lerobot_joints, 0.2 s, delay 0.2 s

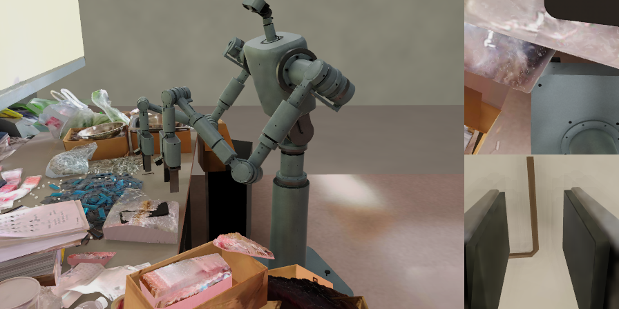R joints 140 -81 -83 -79 4 112 -16, 536 -398 33, 0 0 -100, 11 -99 0, 24. L joints -142 -92 135 -102 -28 126 -58, 532 192 196, 1 0 -100, 1 -100 0, 88. Base. Head -6 55. Camera 792 1600 821, -31 -89 -34, -95 33 0
{"right_j1.pos": 139.8, "right_j2.pos": -81.3, "right_j3.pos": -82.9, "right_j4.pos": -79.2, "right_j5.pos": 3.9, "right_j6.pos": 112.5, "right_j7.pos": -15.7, "right_grip.pos": 27, "left_j1.pos": -142.0, "left_j2.pos": -91.9, "left_j3.pos": 135.4, "left_j4.pos": -102.3, "left_j5.pos": -27.6, "left_j6.pos": 125.7, "left_j7.pos": -58.0, "left_grip.pos": 100, "forward.pos": 0.0, "left.pos": 0.0, "turn_left.pos": 0.0, "pan.pos": -6.0, "tilt.pos": 54.9}

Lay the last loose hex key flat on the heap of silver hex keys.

{"right_j1.pos": 138.7, "right_j2.pos": -81.4, "right_j3.pos": -82.7, "right_j4.pos": -77.2, "right_j5.pos": 4.1, "right_j6.pos": 109.4, "right_j7.pos": -15.7, "right_grip.pos": 5, "left_j1.pos": -142.0, "left_j2.pos": -91.9, "left_j3.pos": 135.4, "left_j4.pos": -102.3, "left_j5.pos": -27.6, "left_j6.pos": 125.7, "left_j7.pos": -58.0, "left_grip.pos": 100, "forward.pos": 0.0, "left.pos": 0.0, "turn_left.pos": 0.0, "pan.pos": -5.9, "tilt.pos": 54.8}
